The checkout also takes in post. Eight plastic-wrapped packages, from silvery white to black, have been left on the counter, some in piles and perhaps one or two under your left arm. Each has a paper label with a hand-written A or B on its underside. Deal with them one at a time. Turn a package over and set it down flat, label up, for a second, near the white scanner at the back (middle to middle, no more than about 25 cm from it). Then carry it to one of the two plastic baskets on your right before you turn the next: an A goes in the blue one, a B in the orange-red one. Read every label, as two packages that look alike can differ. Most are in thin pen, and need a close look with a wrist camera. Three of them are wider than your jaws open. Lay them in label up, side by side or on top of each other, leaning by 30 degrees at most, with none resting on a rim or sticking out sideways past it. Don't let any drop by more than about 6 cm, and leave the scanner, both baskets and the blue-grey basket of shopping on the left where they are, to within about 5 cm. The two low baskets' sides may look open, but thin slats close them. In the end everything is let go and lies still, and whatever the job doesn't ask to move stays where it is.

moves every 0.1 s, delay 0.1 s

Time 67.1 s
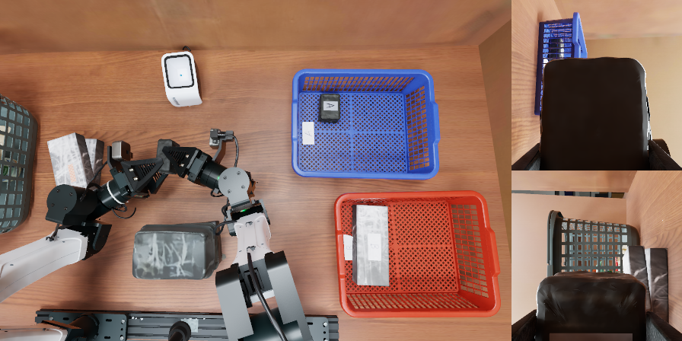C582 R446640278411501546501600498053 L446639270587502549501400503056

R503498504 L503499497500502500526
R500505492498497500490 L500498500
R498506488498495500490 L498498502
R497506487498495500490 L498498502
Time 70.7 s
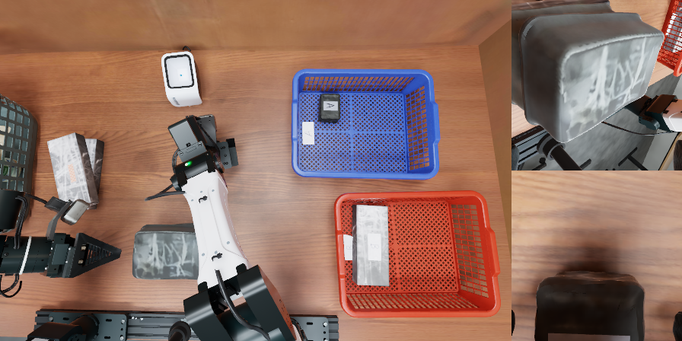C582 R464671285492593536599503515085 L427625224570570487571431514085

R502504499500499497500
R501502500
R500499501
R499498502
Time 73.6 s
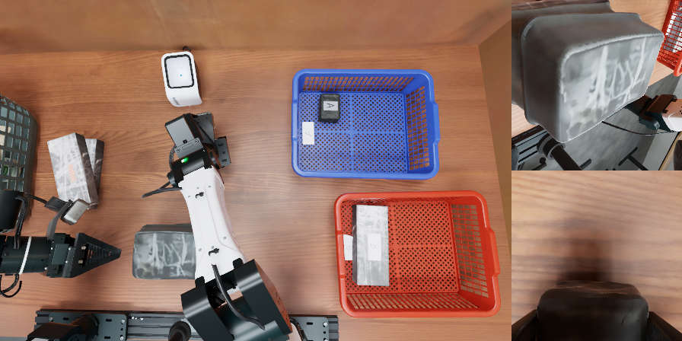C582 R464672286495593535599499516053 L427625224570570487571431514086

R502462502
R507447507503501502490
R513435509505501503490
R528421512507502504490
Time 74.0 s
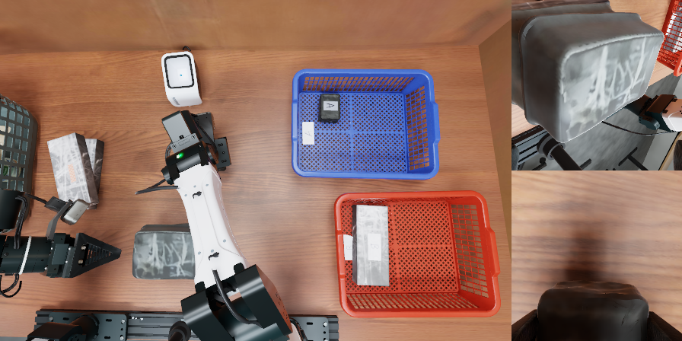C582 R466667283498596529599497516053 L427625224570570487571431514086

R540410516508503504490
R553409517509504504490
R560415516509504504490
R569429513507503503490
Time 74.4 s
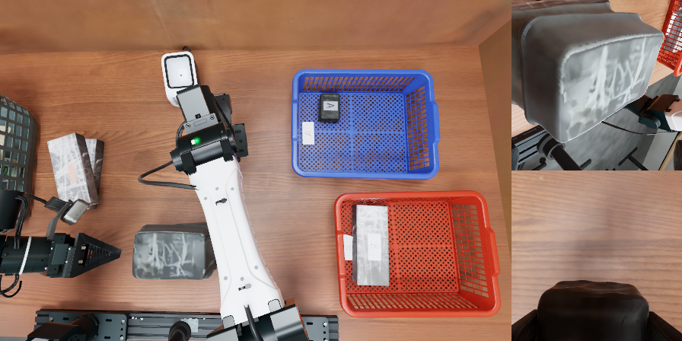C582 R480647286499595530599498510053 L427625224570570487571431514086

R574440512506503502490
R577459510506502502490
R578474509506502502490
R576495506505501501490
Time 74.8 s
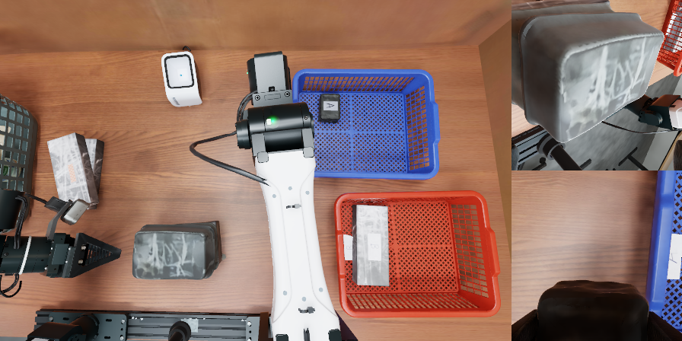C582 R507635290500595532600499502053 L427625224570570487571431514086

R572507507505501501490
R560525502
R550539498499499501490
R535544496498498502490
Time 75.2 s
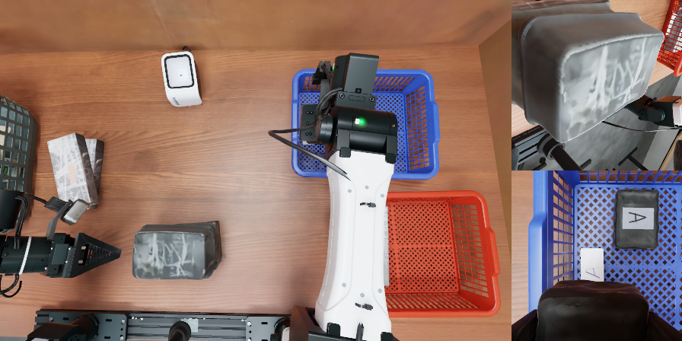C582 R532638294503592538600498496053 L427625224570570487571431514086

R525546495496498502490
R515543493496498502490
R510540493497498502490
R505540493497499502490
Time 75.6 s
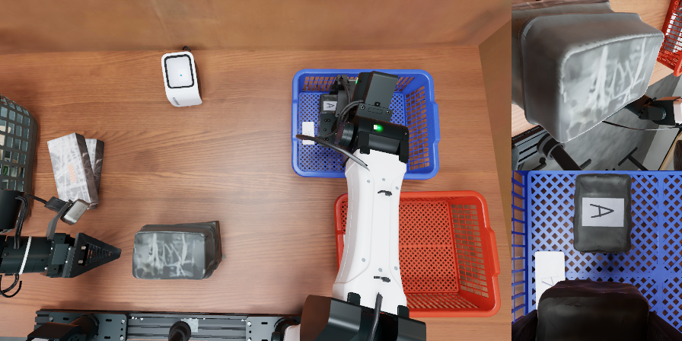C582 R541651294503592538600498496053 L427625224570570487571431514086

R502542492497499502490
R501542491497500502490
R500539490496500502490
R500530490496500502490
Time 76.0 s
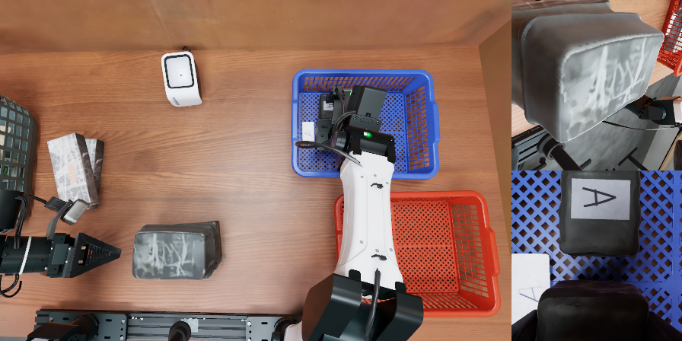C582 R542662295503592538600498496053 L427625224570570487571431514086

R501522491497500502490
R501515492
R501510493
R501509492498500502534
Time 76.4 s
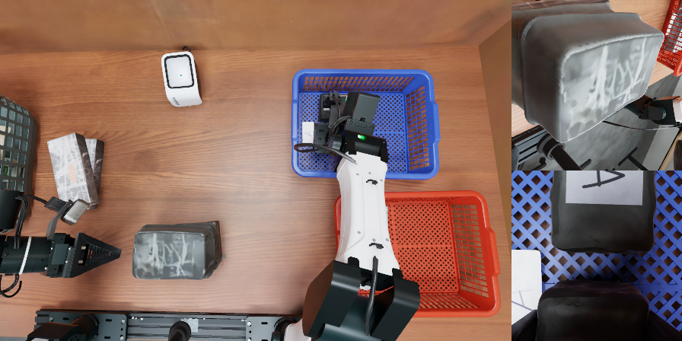C582 R542667294503593538600498496053 L427625224570570487571431514086

R501508492498500502534
R501508492498500502526
R501508492498500502500
R501508492498500502500
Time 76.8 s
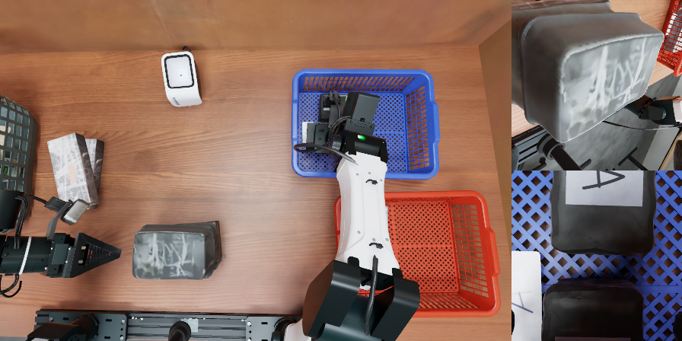C582 R542668294503593538600499496086 L427625224570570487571431514086

R501506493
R500503496
hold
hold
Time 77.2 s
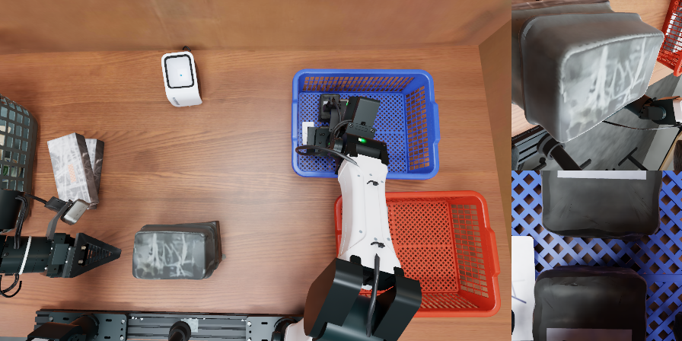C582 R542670292501593536600500496086 L427625224570570487571431514086

hold
hold
hold
R501498501
R501498501
R500498501
R501498501
R501498501
R501498501
R500498501
R500498501
R500498501
R500498501
R500498501
R500498501
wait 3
R500498501
hold
R500498501
hold
R500493501
R500487501
R501472502
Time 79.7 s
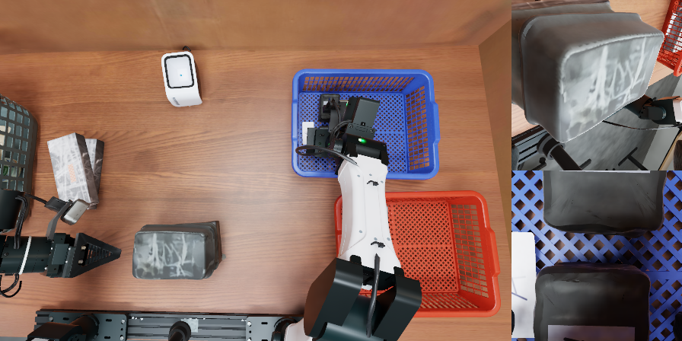C582 R542670291501594535600501497086 L427625224570570487571431514086

R501457505
R501446506504500499500
R500438507505500499500
R493441500504499501500
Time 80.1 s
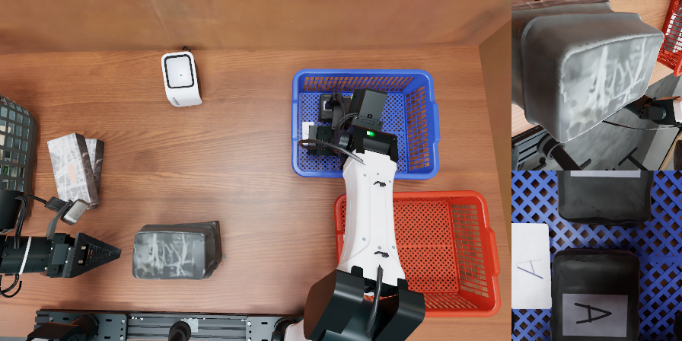C582 R542661290500595531600502496086 L427625224570570487571431514086

R486447493503499504500
R472453478499499509500
R461454469497498512500
R449453462496498516500
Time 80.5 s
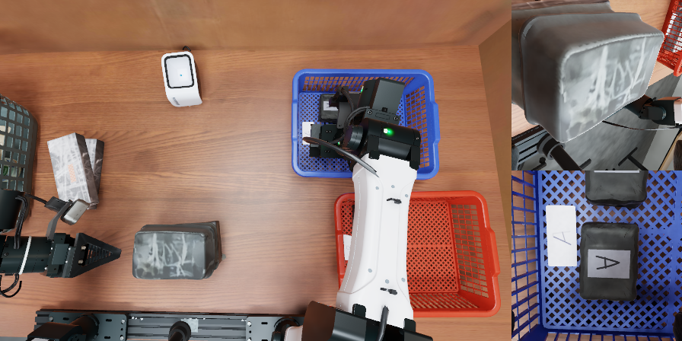C582 R538648283495596526600506497086 L427625224570570487571431514086

R440453459496498518500
R436458454494499520500
R435465449491499521500
R434475444489499523500
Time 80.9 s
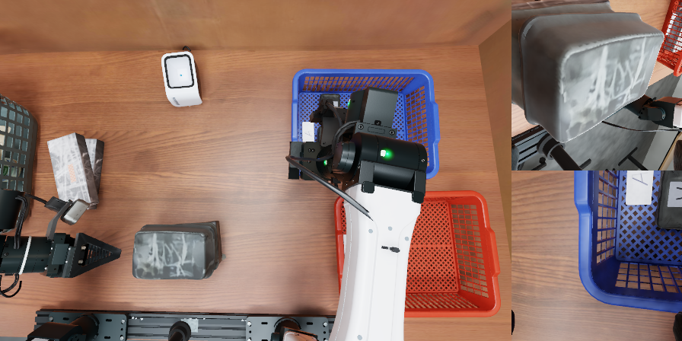C582 R521633269478596518597523498086 L427625224570570487571431514086

R433481442487499523500
R432484440486499524500
R431486439486499524500
R431490438486500524500
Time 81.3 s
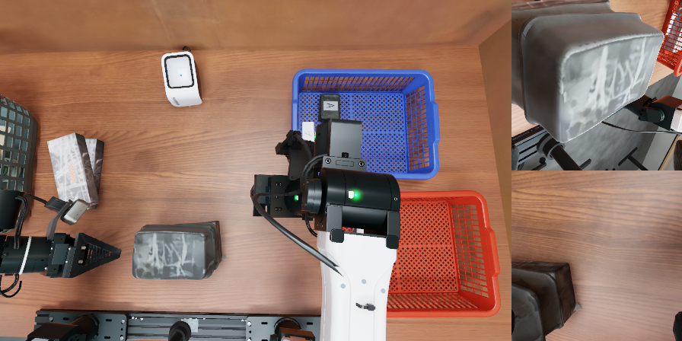C582 R501627251458590505590543497086 L427625224570570487571431514086

R432493436484500524500
R439497441484501522500
R445500449485501521500
R460501464488502516500
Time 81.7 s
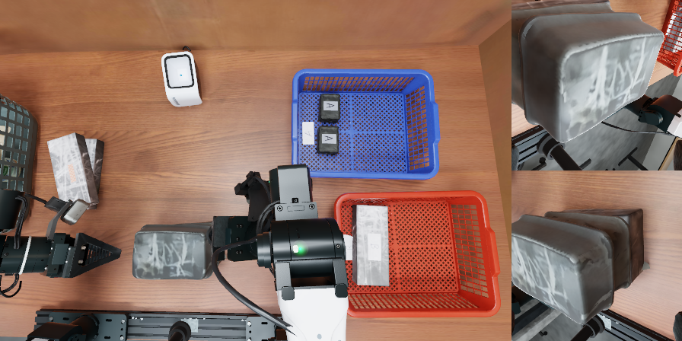C582 R481625232439579493580560494086 L427625224570570487571431514086

R472501473489502512500
R484500484492502507500
R490500489494501505500
R493500493496501503500
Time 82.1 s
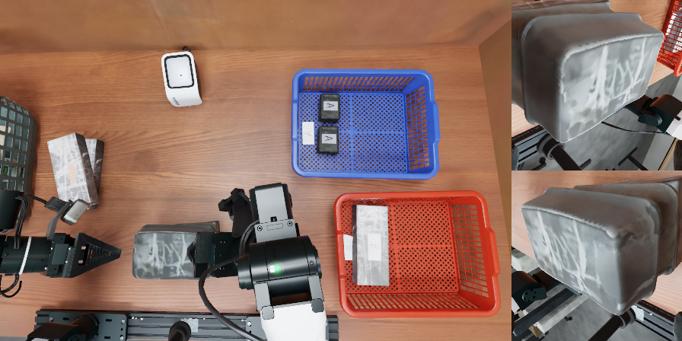C582 R473625226432572489573567489086 L427625224570570487571431514086

R494501493497500503500
R495502493497500502500
R495502493498500502500
R496501495
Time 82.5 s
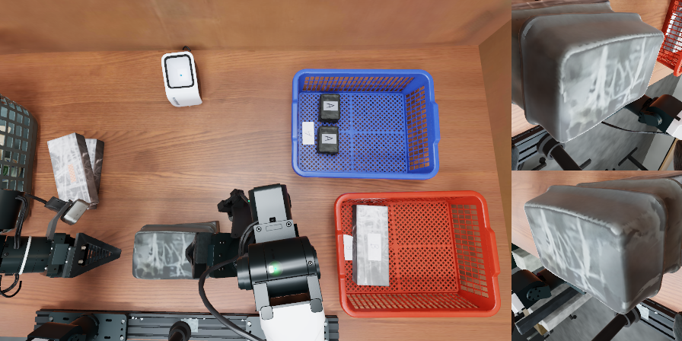C582 R472626225430571488572568487086 L427625224570570487571431514086

R498500497
hold
hold
hold
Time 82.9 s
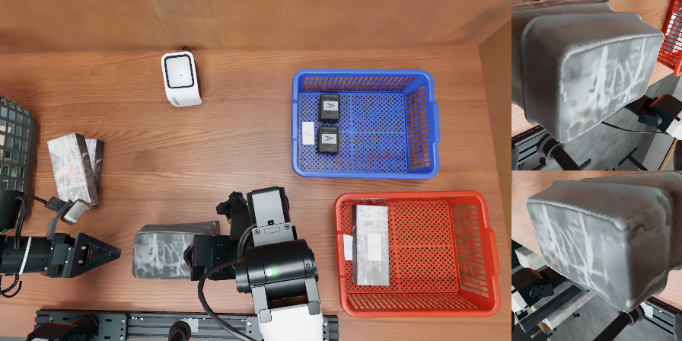C582 R472626224430570488571569486086 L427625224570570487571431514086

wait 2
R500505501495500500500 L500505501495500500500
R499509501491500500500 L501509502491500499500
R498521502480501499500 L503520504481501499500
R497531504472501499500 L504527506475501499500
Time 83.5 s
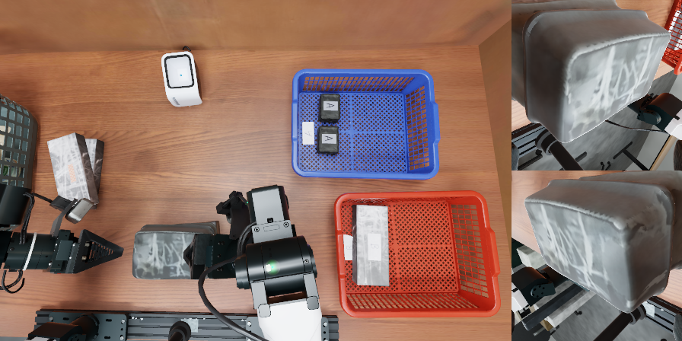C582 R471627224429569484571569483086 L427627224570569481571433519086

R492533507472501499500 L509529507475502499500
R488528510476501500500 L513527506479502498500
R480515510485501501500 L520515505487501498500
R474506509491501501500 L525506505492499499500
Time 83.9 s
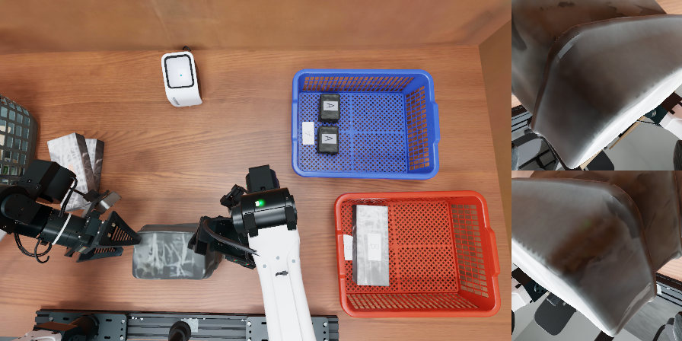C582 R470638224430562466571560464086 L429637225569562462572441535086

R471498509496502501500 L528498506496498499500
R471495510497502500500 L528496506498498499500
R478496509496503500500 L522497505497497500500
R481496509496503500500 L517498504497497499500
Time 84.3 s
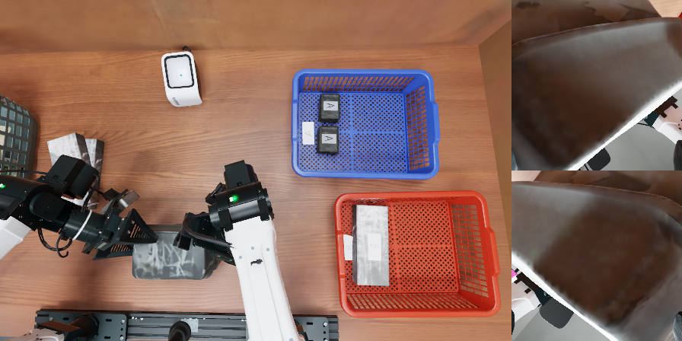C582 R462639224431561462572557461086 L437638226568560457574444537086

R482495509497502503500 L516496504498498497500
R483494508498501505500 L515495503499499494500
R484493508499501507500 L515494503500499493500
R484492508499501508500 L515494503500499492500
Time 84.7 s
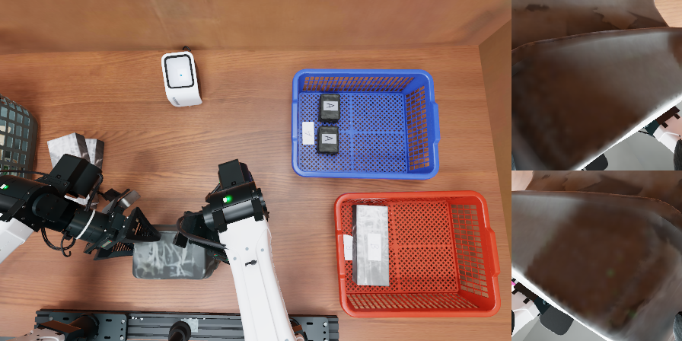C582 R461640225433564461574553459086 L437639226565563457576448540086

R484492508499500508500 L515494503500500492500
R484492507499500508500 L515494503500500492500
R484492508500500508500 L515494503501500492500
R484492508499500508500 L515494503501500492500
R484488508500500508500 L515489503501500492500
R484484508500500508500 L515485503501500492500
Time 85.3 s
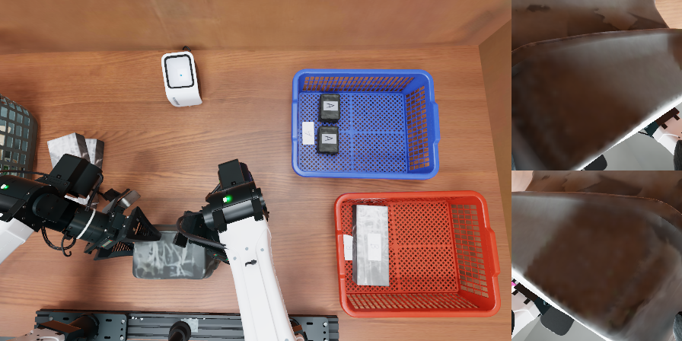C582 R461640225433564461574552458086 L437639226565563458576449540086

R484473512505500508500 L515475507506500492500
R483464515510500509500 L515465511511500492500
R483456524523499510500 L514456518523500491500
R484449529533499510500 L515449523533501491500
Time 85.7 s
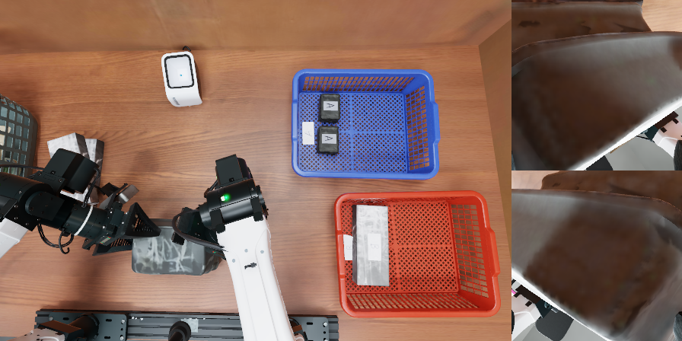C582 R461637228435567465575554462086 L438636230564567462577447535086

R485449534541498510500 L515451527541502491500
R486454533543497509500 L515457527543503492500
R486468530542496509500 L515472524541504493500
R486481525541494508500 L515486519539505494500
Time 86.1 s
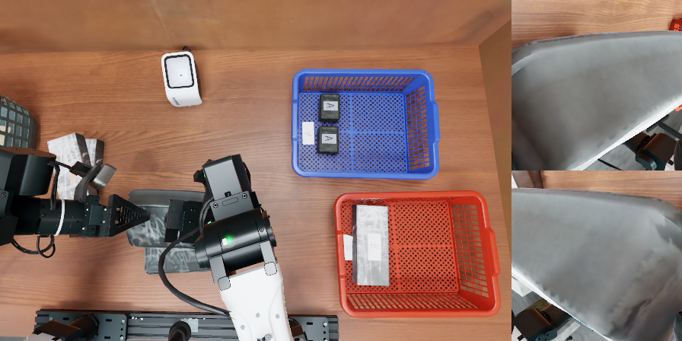C582 R462626242434576502575565492086 L438625243565576499576435506086

R486502518538493506500 L515507513537506496500
R486515517538491504500 L515519512537508497500
R486528515537490502500 L515531510536509499500
R487535514536490501500 L515539510536510500500
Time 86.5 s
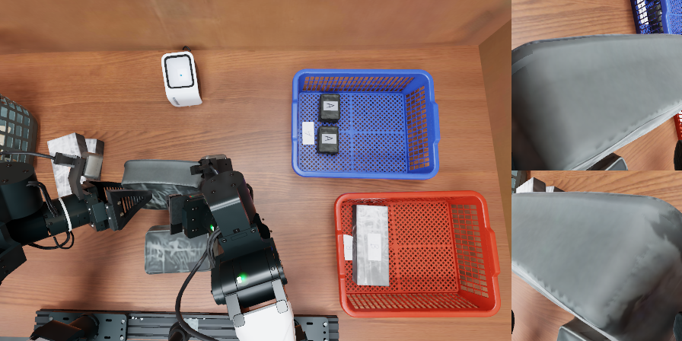C582 R462628255435564540575562524086 L439627256566565537575439475086

R487543512533489500500 L515547507533510501500
R487547510531489499500 L514552506530510503500
R486554509525490497500 L515558503524510504500
R488559506519490496500 L516559499520511505500
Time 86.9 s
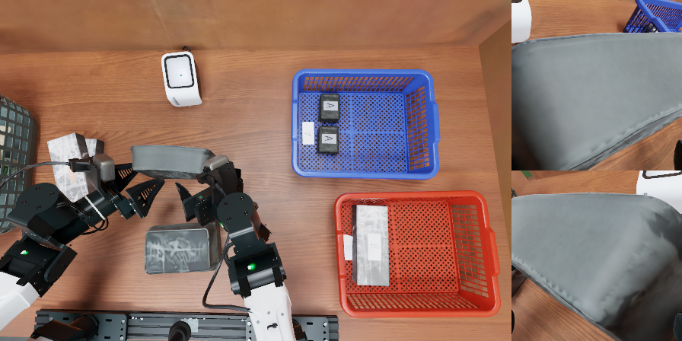C582 R462639265434540564575544549086 L439640266565543563575455452086

R488552502512491496500 L516550493514511504500
R489545498507492496500 L517542488509511504500
R490534495504492497500 L517530485505511502500
R490527493501493498500 L518522484502511501500
